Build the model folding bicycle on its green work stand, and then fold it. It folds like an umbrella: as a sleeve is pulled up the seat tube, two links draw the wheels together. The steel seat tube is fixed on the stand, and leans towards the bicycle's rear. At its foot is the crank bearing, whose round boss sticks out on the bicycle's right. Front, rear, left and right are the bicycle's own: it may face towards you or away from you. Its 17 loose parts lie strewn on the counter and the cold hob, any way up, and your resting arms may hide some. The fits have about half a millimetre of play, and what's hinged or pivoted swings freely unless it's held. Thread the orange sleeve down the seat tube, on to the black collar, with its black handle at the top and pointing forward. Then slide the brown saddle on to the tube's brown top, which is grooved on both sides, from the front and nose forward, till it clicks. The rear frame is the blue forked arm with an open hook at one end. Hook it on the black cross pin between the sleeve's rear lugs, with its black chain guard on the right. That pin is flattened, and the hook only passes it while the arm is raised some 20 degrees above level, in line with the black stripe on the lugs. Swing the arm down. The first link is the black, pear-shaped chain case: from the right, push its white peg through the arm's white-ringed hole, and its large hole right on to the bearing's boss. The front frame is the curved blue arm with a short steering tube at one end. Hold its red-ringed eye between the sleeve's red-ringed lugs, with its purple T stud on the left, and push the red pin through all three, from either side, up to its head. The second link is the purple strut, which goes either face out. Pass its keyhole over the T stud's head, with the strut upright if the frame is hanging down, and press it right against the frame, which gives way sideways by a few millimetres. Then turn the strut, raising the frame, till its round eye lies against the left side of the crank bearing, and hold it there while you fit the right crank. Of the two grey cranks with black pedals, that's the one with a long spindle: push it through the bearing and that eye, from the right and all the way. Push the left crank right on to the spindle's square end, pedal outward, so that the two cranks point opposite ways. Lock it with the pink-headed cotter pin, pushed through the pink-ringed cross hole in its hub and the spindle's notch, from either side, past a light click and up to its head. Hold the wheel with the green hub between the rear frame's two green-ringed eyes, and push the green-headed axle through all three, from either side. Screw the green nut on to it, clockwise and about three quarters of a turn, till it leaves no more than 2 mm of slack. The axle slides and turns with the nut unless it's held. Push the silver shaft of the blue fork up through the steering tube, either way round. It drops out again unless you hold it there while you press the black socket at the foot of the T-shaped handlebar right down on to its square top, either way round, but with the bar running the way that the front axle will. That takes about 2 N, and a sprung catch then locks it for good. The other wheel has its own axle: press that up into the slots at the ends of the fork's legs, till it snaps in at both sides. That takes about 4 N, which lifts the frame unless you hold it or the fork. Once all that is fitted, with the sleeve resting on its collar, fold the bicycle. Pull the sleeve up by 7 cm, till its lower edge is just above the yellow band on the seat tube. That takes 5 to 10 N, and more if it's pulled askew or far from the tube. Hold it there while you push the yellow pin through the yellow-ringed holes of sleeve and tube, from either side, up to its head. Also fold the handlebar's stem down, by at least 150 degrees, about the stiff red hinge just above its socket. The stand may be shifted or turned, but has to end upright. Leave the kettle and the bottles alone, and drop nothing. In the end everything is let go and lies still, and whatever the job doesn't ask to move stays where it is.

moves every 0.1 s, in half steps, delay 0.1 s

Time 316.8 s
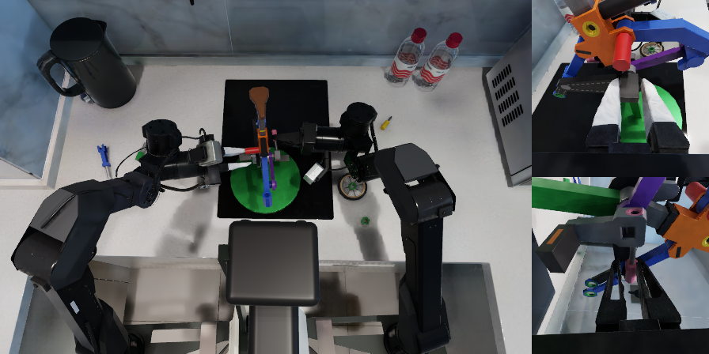C571 R506688337400499506500401486010 L492682322592530524518521404015

R498504479
R500500500500500500491
R500500500500500500491
hold
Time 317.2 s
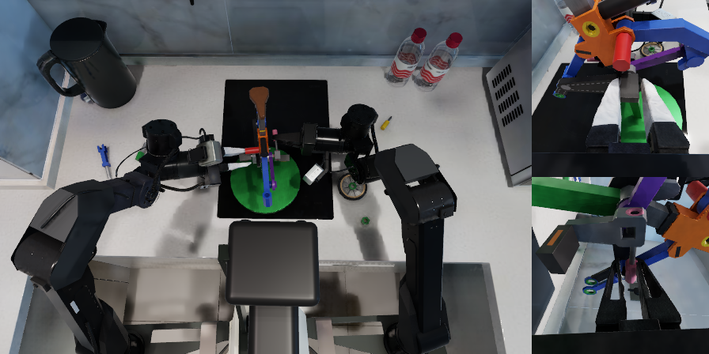C571 R506688337400499508500401485010 L492682322592530524518521404015

R497500495
R497502495
R495498494510502501491
R495494494520506504491
